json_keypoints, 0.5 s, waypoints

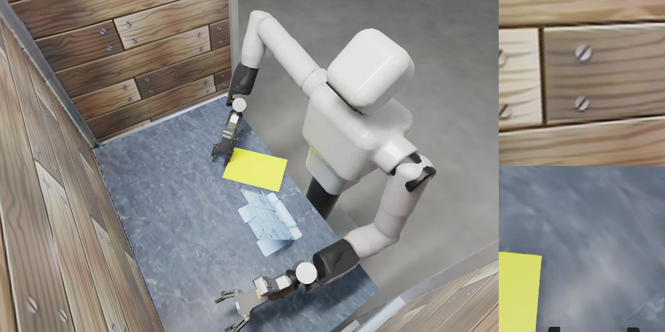R 305 -342 19, 65 40 -64, 66 -73 21, 43. L 570 218 136, 95 -14 -27, -14 -99 2, 70. Camera 570 357 1075, -29 -48 -83, -86 51 0
{"right": {"points": [227.4, -390.1, 96.5, 284.7, -318.9, 12.7, 325.9, -364.6, 25.6]}, "left": {"points": [456.1, 235.1, 168.6, 564.1, 173.5, 137.0, 576.8, 263.0, 135.3]}}

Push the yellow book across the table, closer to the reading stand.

{"right": {"points": [234.5, -364.3, 96.0, 291.4, -291.8, 12.8, 333.2, -337.9, 25.5]}}
